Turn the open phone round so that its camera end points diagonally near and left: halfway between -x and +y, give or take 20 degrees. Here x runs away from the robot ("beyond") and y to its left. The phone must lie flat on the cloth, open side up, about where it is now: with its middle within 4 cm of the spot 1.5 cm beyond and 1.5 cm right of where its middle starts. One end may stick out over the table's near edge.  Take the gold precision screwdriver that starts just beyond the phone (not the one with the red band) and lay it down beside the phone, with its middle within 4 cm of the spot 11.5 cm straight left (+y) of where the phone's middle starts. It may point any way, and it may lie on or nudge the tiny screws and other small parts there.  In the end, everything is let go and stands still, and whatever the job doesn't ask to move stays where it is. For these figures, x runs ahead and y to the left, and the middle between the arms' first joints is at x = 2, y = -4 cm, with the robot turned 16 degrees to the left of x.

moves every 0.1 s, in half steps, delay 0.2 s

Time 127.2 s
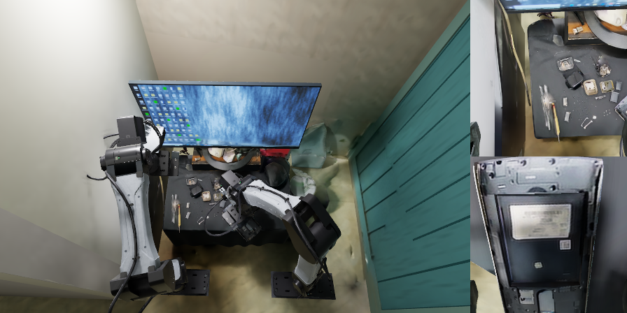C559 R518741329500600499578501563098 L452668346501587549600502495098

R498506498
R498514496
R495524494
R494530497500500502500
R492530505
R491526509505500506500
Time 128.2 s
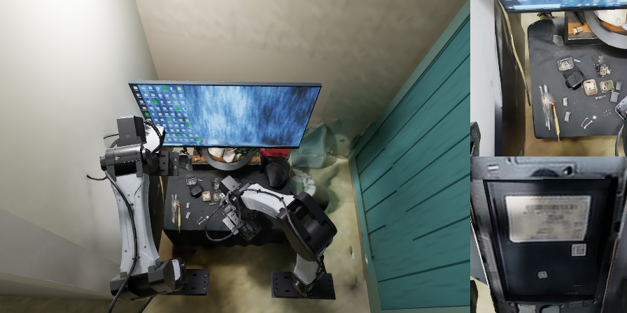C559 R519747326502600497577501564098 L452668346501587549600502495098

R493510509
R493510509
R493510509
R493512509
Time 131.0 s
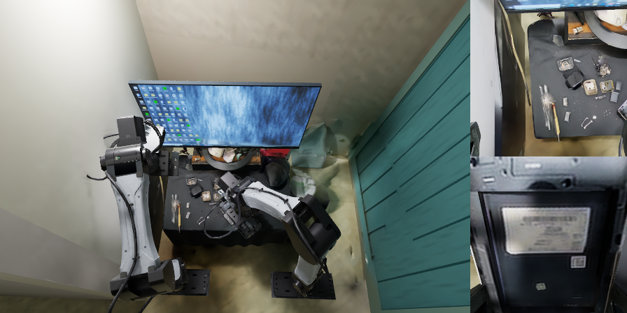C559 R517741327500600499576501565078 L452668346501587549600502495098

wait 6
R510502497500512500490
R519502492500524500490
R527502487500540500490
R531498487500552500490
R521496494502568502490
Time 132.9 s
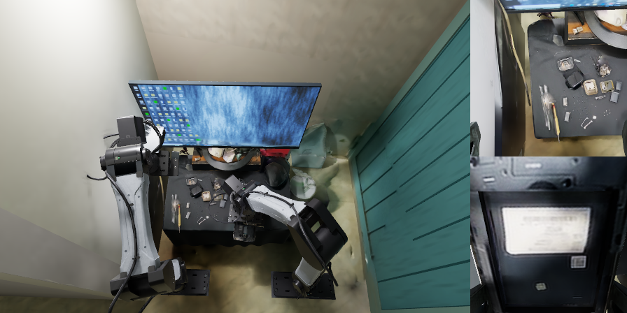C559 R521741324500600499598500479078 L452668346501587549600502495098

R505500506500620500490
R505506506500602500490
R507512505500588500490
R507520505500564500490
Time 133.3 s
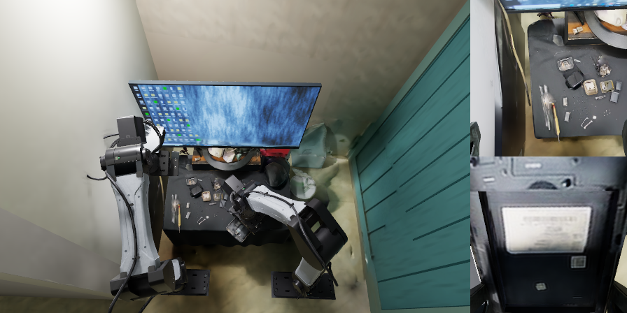C559 R522741324500600500570500429078 L452668346501587549600502495098

R508526501498546500490
R510530499498532498490
R510526501496522496490
R510528501496516496490
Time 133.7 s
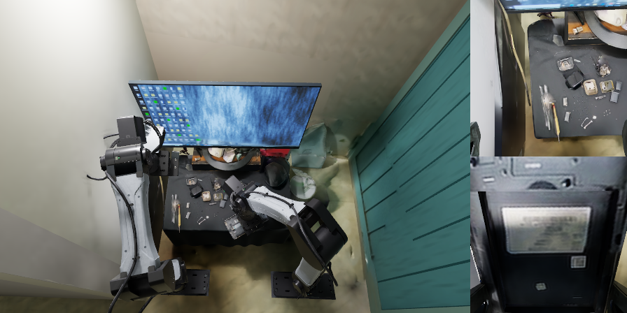C559 R521742324499600502547502412078 L452668346501587549600502495098

R512530501496512496490
R512530499496508496490
R514528499495506494490
R514526499495506494490
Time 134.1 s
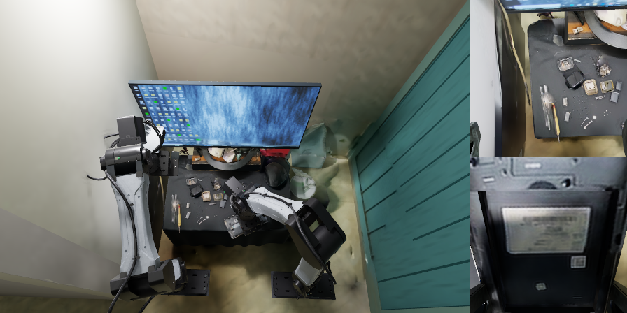C559 R521744324498600502542503409078 L452668346501587549600502495098

R514522499495506494490
R516520496495506494490
R516518496495506494490
R516518494493506495490
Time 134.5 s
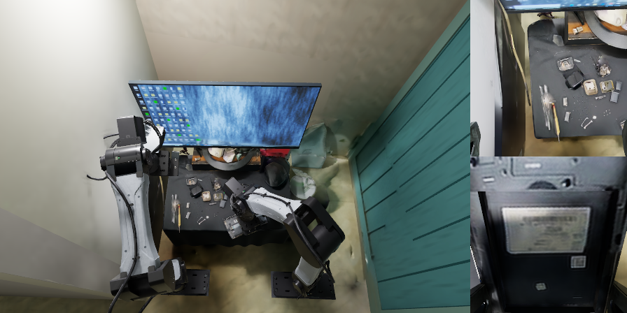C559 R521746325498600503542503409078 L452668346501587549600502495098

R516518496493506495490
R514514497495504494490
R510510497
R506504497
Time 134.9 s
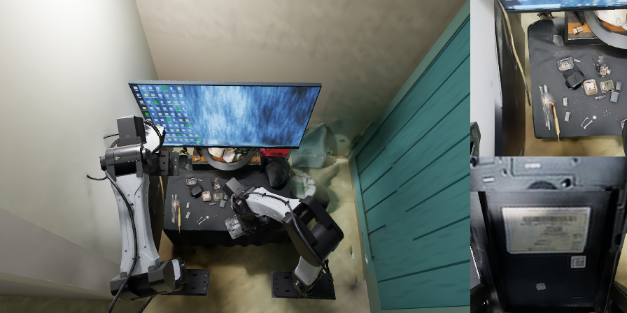C559 R522747324499600501540501408078 L452668346501587549600502495098

R506504497
R506504497
R506504497
R504504498
R504504498
R502500498
R500498500
R500498500500500498521
R500498500500500498521
R500496500500500498515
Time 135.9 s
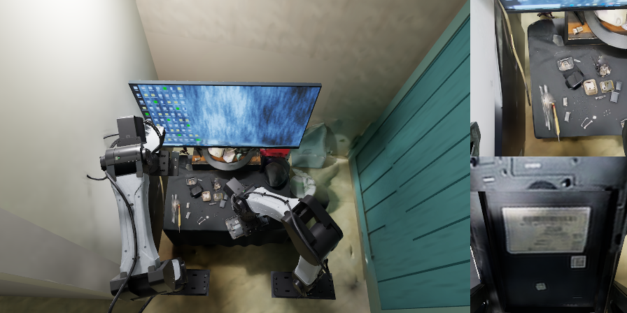C559 R522748324499600501539501408080 L452668346501587549600502495098

R500500500
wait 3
R500488500
R500474500
R505454506500502500500
R509432509500506500500
R525430534502508502460
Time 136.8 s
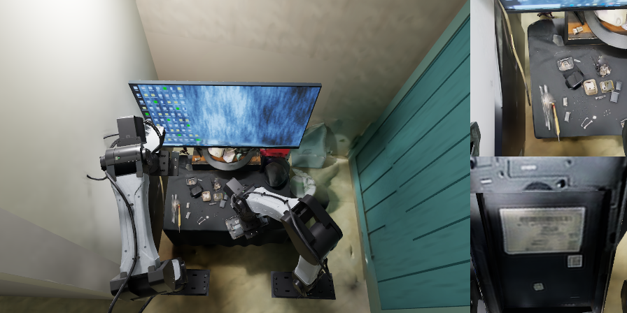C559 R522748324500600500539499408097 L452668346501587549600502495098

R540436558505510506460
R538452555505508506460
R542464554504502504472
R540470556504500504481
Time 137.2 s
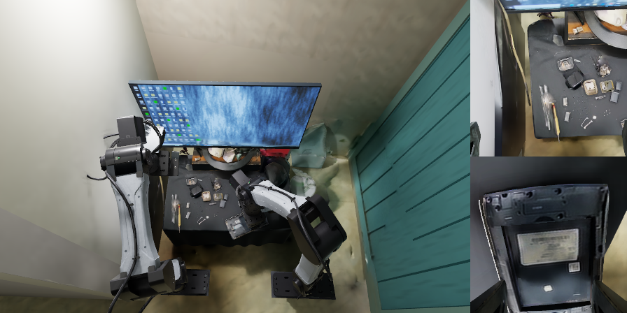C559 R528742328502600498531498405054 L452668346501587549600502495098

R534474555504498504494
R538482559504500504500
R533486553502498502500
R531488549
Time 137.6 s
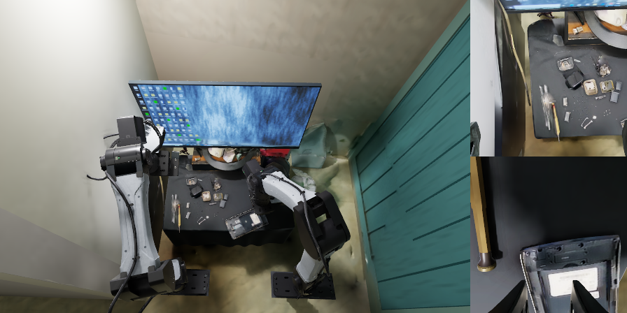C559 R536740336501600499525499403030 L452668346501587549600502495098

R518484540504496504500
R511488533504496504500
R507492531504496504500
R507494533504498504500
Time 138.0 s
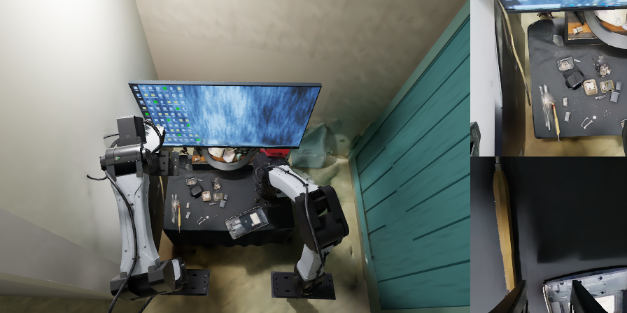C559 R542741341501600498522498402030 L452668346501587549600502495098

R507494533506498503500
R503490534508498503500
R500490536509498505500
R500494536509498505500
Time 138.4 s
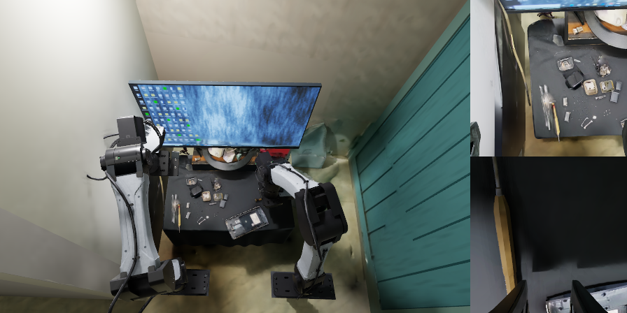C559 R544743342502600496520496402030 L452668346501587549600502495098

R500496538509498505500
R497492534511496505500
R493486531511496505500
R491484529511494505500
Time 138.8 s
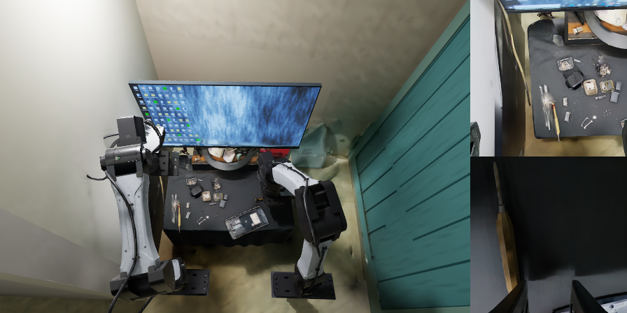C559 R546745343502600495518495402030 L452668346501587549600502495098

R491482527509494505500
R491482527508494503500
R490482525508494503500
R492486521508496503500
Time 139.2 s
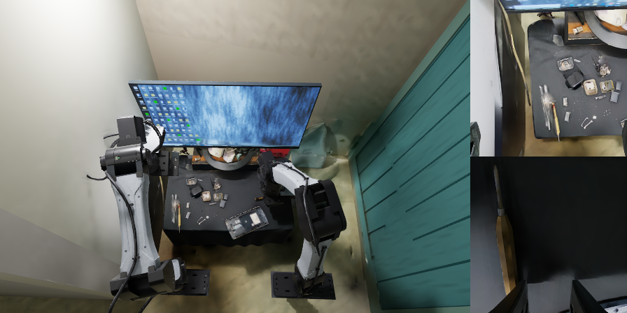C559 R546745344501600496518496402030 L452668346501587549600502495098

R495492511
R498496504
R498496502
R498496502
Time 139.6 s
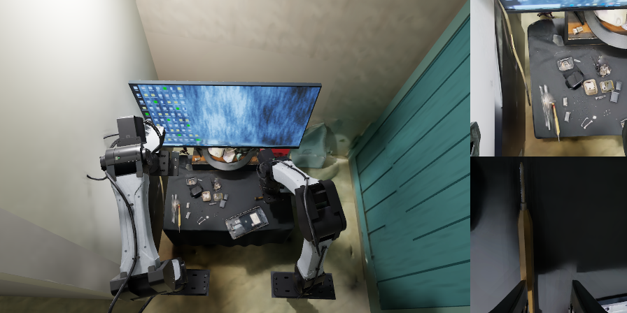C559 R545744347501600499520499402030 L452668346501587549600502495098

R498496502
R498496502
R498496502
R498496502
R498496502
R498496502
R498496502
R498496500
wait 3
R501496508
R502496516
R502502520
R506514518496502500500
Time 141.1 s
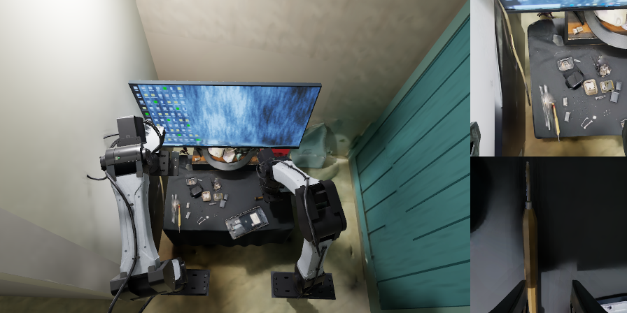C559 R545743348500600501520501402030 L452668346501587549600502495098

R506530503492502499500
R508542495490502497500
R505544491490502497500
R503540492492502499500
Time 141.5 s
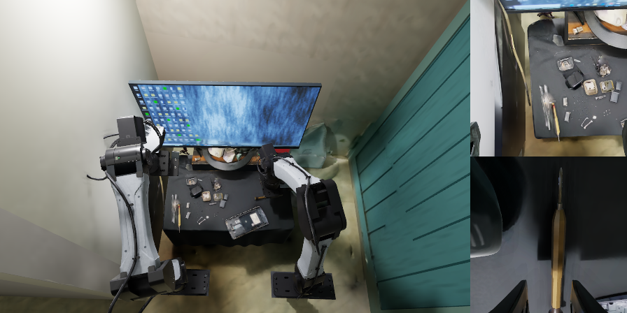C559 R545742352499600504518504402030 L452668346501587549600502495098

R505538489492502499500
R505538487492502497500
R507542485490502497500
R506544481490502497500
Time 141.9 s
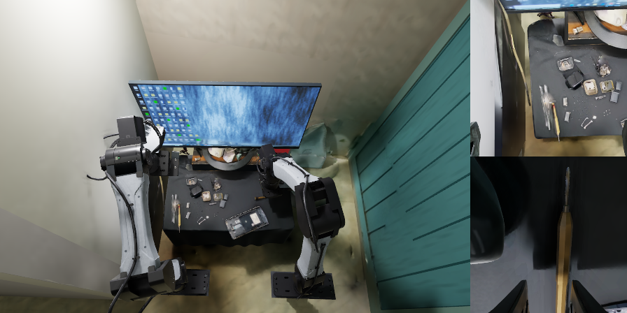C559 R545743353499600505518505402030 L452668346501587549600502495098

R508542479488502497500
R508540479488502497500
R508538481490500497500
R508538481490502497500
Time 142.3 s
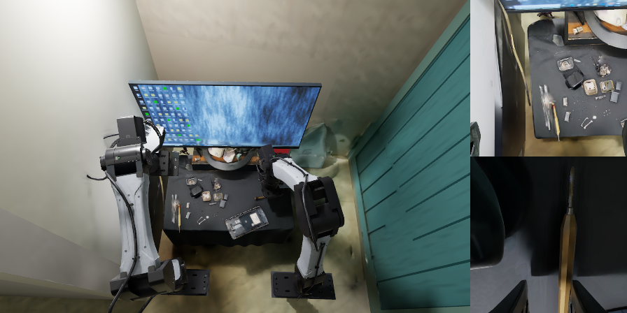C559 R545745354499600505518505402030 L452668346501587549600502495098

R508538481490502497470
R508536481490502497470
R506536483490500497488
R508540479488500497500
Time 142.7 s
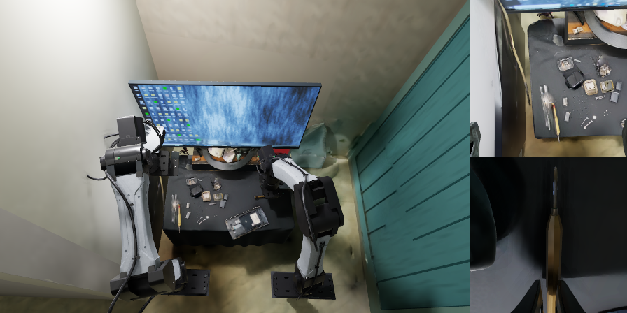C559 R545745353499600504518504402006 L452668346501587549600502495098

R508538477488500497500
R508534475487500495500
R508520479490500497500
R505500489494500499500
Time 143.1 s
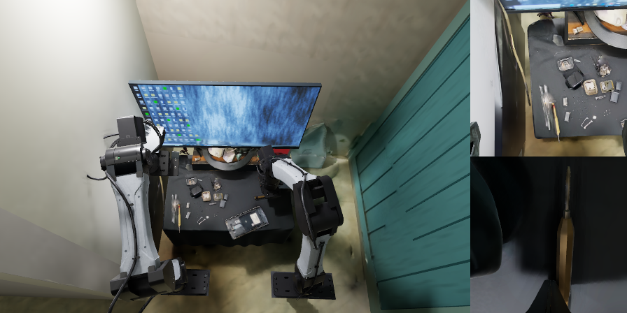C559 R545747353499600504518504402000 L452668346501587549600502495098

R503478490
R505458491
R503458492
R502462500
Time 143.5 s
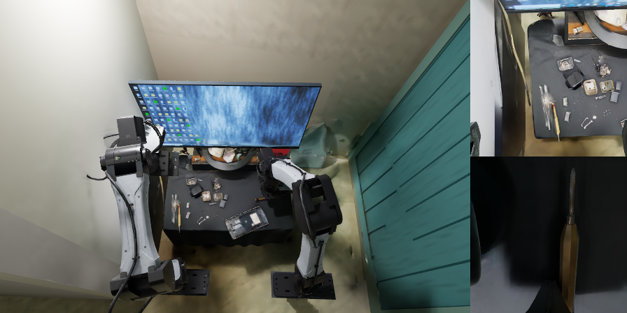C559 R545748352500600501518501402000 L452668346501587549600502495098

R500470502
R500472504
R499472506
R499472506
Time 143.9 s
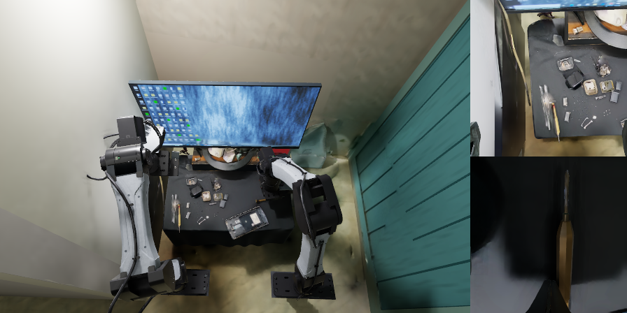C559 R546746350501600498518498402000 L452668346501587549600502495098

R499474508
R499480506
R498492504
hold
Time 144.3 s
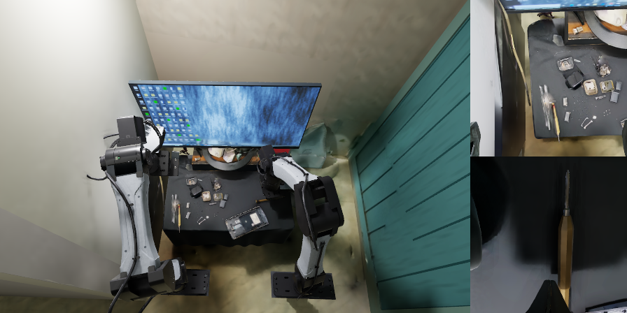C559 R546743351500600499518499402000 L452668346501587549600502495098

hold
hold
R499502494500498500530
R501502488500498500530
R502504482500498500521
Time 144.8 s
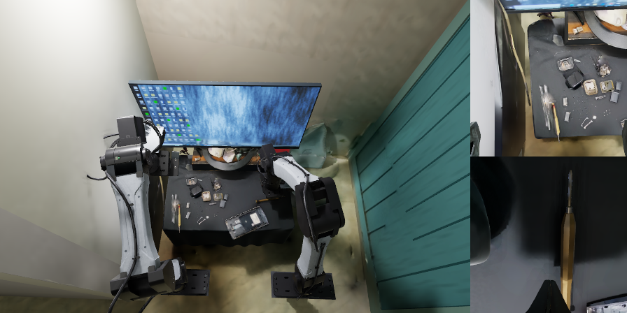C559 R546742351500600500518500402005 L452668346501587549600502495098

R504506476500496500500
R502520480
R499530488
R497534494
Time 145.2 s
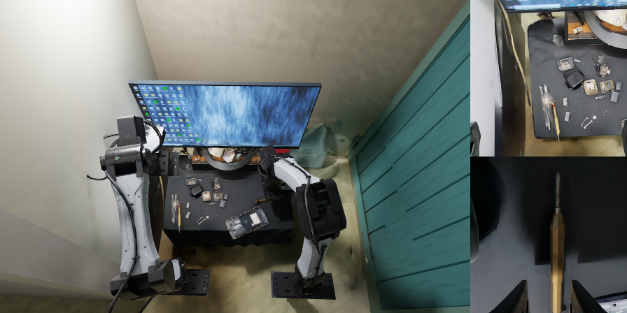C559 R546742349500600499518499402030 L452668346501587549600502495098

R496534498
R496532498
R496530498
R498530496
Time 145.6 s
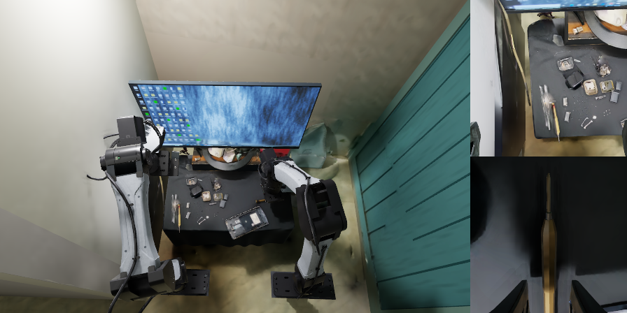C559 R546745348500600500519500402030 L452668346501587549600502495098

R497530494
R499532492
R499534490
R499534488494498499500
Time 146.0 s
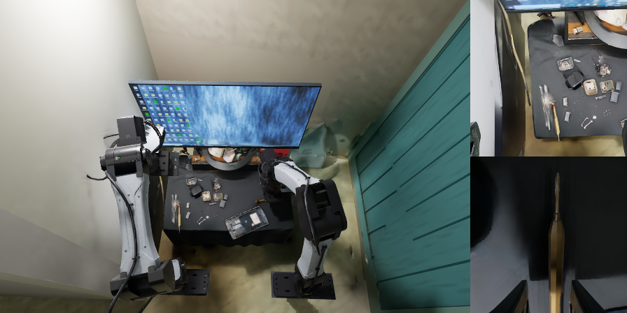C559 R546745349499600502519502402030 L452668346501587549600502495098

R499532490494498499500
R499532490494498499470
R499530490494500499470
R499528490494500499488
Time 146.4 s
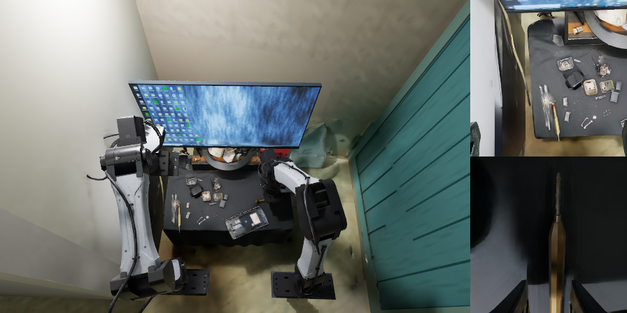C559 R546746349499600502519502402021 L452668346501587549600502495098

R499528490494500499489
R499528490494500499489
R499526490
R499520490
R499512490
R499494490
R499474490
R499474490
R499476494
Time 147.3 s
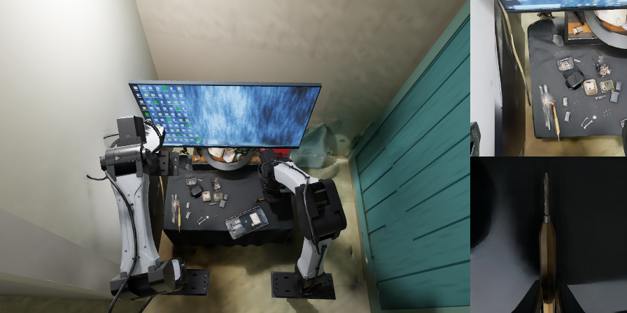C559 R546746349499600502519502402012 L452668346501587549600502495098

R498482496
R498486498
R496486500
R496484502
